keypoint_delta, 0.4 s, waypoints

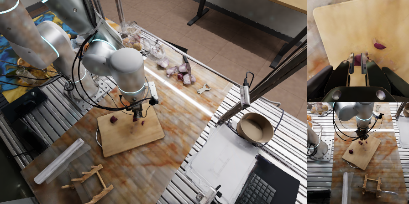R -85 736 307, -1 100 0, 19 0 -98, 14. Camera 790, 0 89 46, 100 0 0

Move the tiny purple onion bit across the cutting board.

R453505397503500495501500504
